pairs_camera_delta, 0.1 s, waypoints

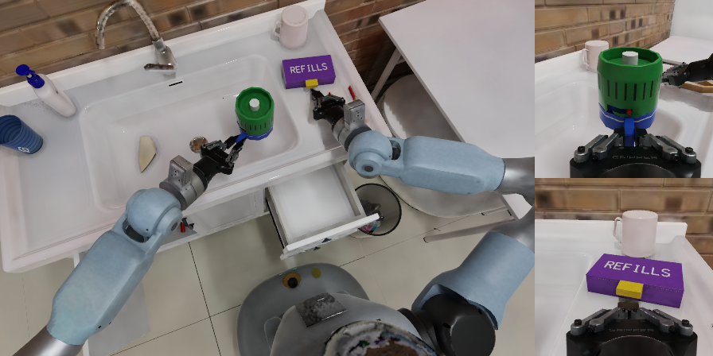R 129 -252 867, -35 -66 66, 92 -36 12, 0. L -65 -102 767, 52 -58 63, 82 55 -17, 14. Camera 1339, 0 -30 -95

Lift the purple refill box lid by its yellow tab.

R: position x=-1 y=-46 z=-59 rotation rx=+0.6 ry=-0.3 rz=+0.3 | L: position x=-1 y=+0 z=+0 rotation rx=+0.1 ry=+0.1 rz=+0.5 grip=-14
